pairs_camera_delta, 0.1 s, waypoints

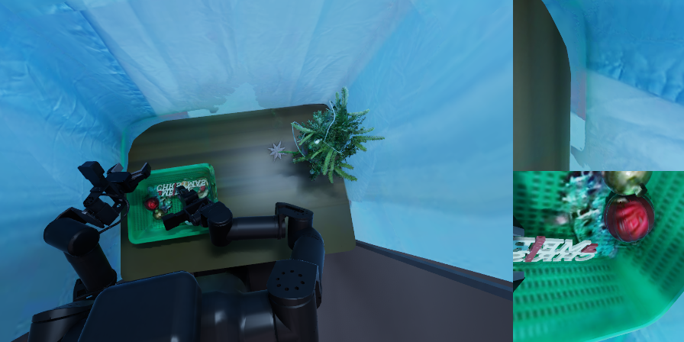R -319 89 905, -66 -32 68, -8 -87 -49, 29. L -436 -30 788, 12 -70 70, 98 -1 -18, 107. Camera 971, 0 -18 -98

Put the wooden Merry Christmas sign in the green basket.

R: position x=+0 y=+15 z=-10 rotation rx=+0.0 ry=-0.1 rz=-0.1 grip=+1 | L: position x=+0 y=+0 z=+0 rotation rx=+0.1 ry=+0.2 rz=+0.0
